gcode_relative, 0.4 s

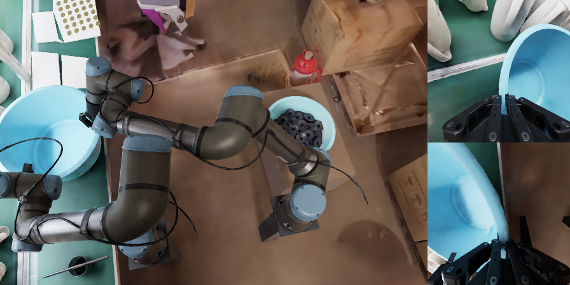R 438 407 884, -28 31 -91, -13 -95 -28, 9. L 285 657 882, 35 17 -92, 91 -30 29, 9. Camera -154 67 2011, 37 -8 -92, -20 -98 0

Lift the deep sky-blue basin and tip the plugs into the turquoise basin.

T1 G91 G1 X-1.2 Y0.9 Z1.1 A0.0 B0.0 C0.0 S4.9
T2 G91 G1 X1.1 Y-0.4 Z1.9 A0.1 B-0.3 C-0.2 S4.9
